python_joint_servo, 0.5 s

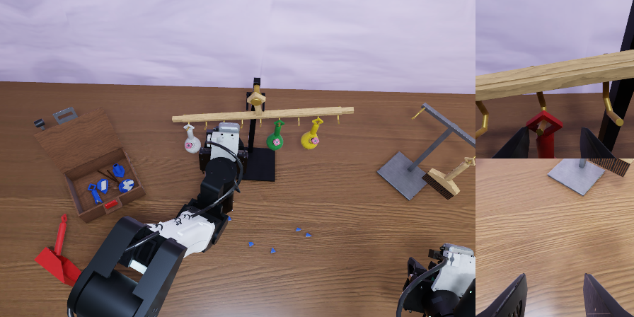R joints -18 24 28 -43 -5 -4, 203 -299 184, 77 -15 -62, -19 -98 0, 37. L joints -28 113 52 53 -23 -3, 495 78 178, 99 -6 -13, -6 -100 -1, 38. Camera 66 59 849, 47 -1 -88, 1 -100 2
right.servo_j([-0.316, 0.424, 0.495, -0.744, -0.085, -0.075])
right.gripper.move(0.037)
left.servo_j([-0.481, 1.979, 0.903, 0.924, -0.401, -0.045])
left.gripper.move(0.038)

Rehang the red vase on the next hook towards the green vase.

right.gripper.move(0.038)
left.servo_j([-0.463, 2.006, 0.947, 0.913, -0.405, -0.038])
